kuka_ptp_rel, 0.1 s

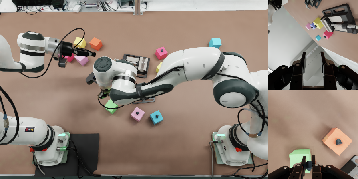R joints 48 44 31 -82 -24 125 33, 237 184 136, 2 10 -99, 78 -63 -5, 15. L joints -3 -1 -2 -143 -80 110 -89, 434 264 245, 1 -93 -36, 66 28 -70, 31. Camera -85 24 1035, 36 1 -93, 0 -100 -1

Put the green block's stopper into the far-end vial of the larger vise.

R: PTP_REL {A1 -1.71, A2 -1.08, A3 0.07, A4 -1.60, A5 1.29, A6 1.71, A7 0.56}
L: GRIP(31.1)
